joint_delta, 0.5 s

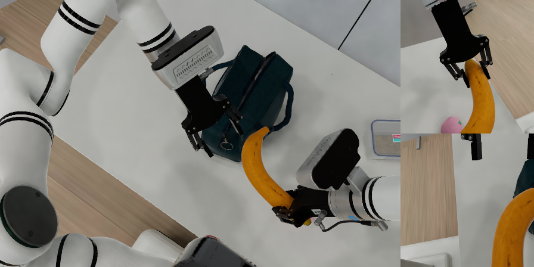R joints 61 88 -105 -93 -89 -98 164, 257 -32 269, -17 40 -90, 97 -10 -23, 33. L joints -39 -87 76 78 83 113 -102, 282 122 310, -19 -71 -68, -93 35 -11, 59. Camera 97 41 1029, 23 15 -96, 56 -83 0

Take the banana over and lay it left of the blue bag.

R521502501528510489469467 L438540562442480478526500
